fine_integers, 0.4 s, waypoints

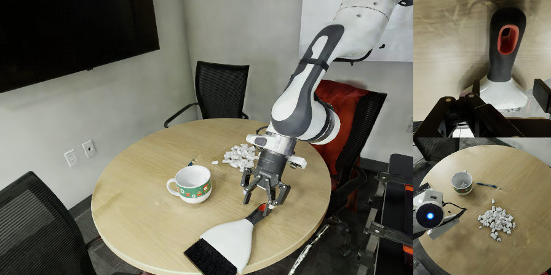R 486 117 60, 11 55 -83, -98 20 0, 66. Camera 267 577 581, 55 -69 -48, -81 -57 -11
48645,11654,6015,-16724,20419,5150,6585

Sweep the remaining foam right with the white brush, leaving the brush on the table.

49236,13744,1872,-16661,20275,5248,6637
